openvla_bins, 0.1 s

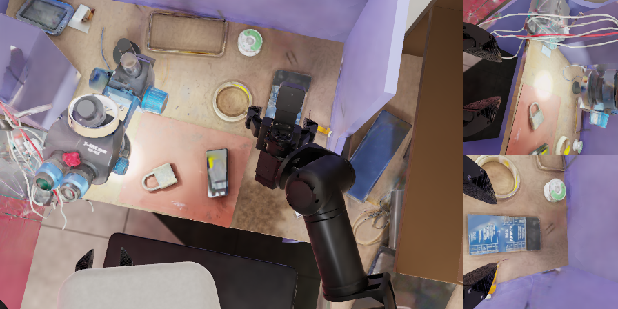R 113 -91 1220, 15 -41 90, 97 25 -5, 92. L -261 204 1171, -5 -72 70, 100 -6 1, 57. Camera 1254, 0 -17 -99

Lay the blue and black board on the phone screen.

132 121 139 128 128 128 255 128 128 128 128 128 128 160
